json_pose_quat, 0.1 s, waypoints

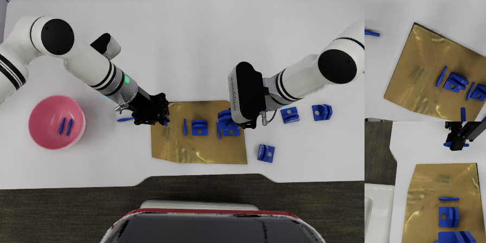R 308 -77 163, -3 36 -93, 100 9 0, 19. L 297 89 164, -20 -44 -87, 49 -82 30, 8. Camera 143 7 861, 21 5 -98, 1 -100 -5
{"right": {"position": [0.308, -0.077, 0.163], "rotation": [0.133, -0.664, -0.725, -0.125], "gripper": 0.019}, "left": {"position": [0.297, 0.089, 0.164], "rotation": [0.198, 0.940, 0.230, -0.156], "gripper": 0.008}}

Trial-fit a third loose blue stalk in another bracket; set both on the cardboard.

{"right": {"position": [0.313, -0.075, 0.136], "rotation": [0.135, -0.653, -0.735, -0.122], "gripper": 0.000}, "left": {"position": [0.302, 0.114, 0.095], "rotation": [0.081, 0.991, 0.087, -0.057], "gripper": 0.000}}
